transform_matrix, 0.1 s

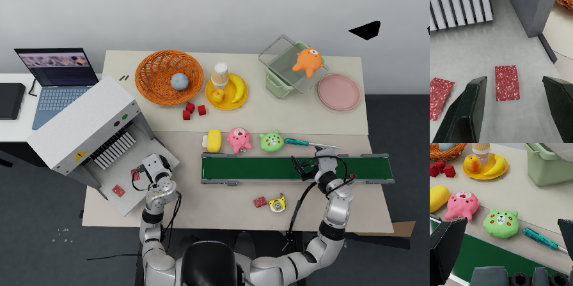R 351 -293 226, 84 34 -43, 38 -93 -1, 82. L 357 213 123, 73 44 -52, 53 -85 2, 48. Camera 79 -5 1034, 36 0 -93, 0 -100 0
right matrix: 0.400 0.377 0.835 0.351 0.158 -0.926 0.343 -0.293 0.903 -0.006 -0.430 0.226; gripper: 0.082
left matrix: 0.432 0.526 0.733 0.357 0.283 -0.850 0.444 0.213 0.856 0.016 -0.516 0.123; gripper: 0.048

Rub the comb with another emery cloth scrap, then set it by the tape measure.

right matrix: 0.401 0.377 0.835 0.351 0.156 -0.926 0.344 -0.293 0.903 -0.008 -0.430 0.226
left matrix: 0.428 0.539 0.725 0.357 0.271 -0.842 0.466 0.217 0.862 -0.003 -0.506 0.124
